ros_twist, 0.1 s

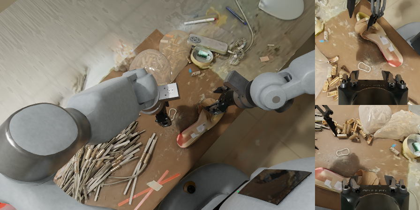R 328 -191 67, 41 12 -91, 34 -94 3, 68. L 374 -43 81, -14 -28 -95, -86 51 -3, 59. Camera 187 157 1018, 24 -19 -95, -62 -78 0

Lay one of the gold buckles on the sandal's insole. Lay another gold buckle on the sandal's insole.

right_twist: {linear: {x: 0.092, y: -0.033, z: -0.010}, angular: {x: -0.13, y: 0.14, z: 0.72}}
right_gripper: {position: 0.055}
left_twist: {linear: {x: 0.080, y: 0.005, z: -0.002}, angular: {x: 0.07, y: -0.09, z: -0.66}}
left_gripper: {position: 0.055}
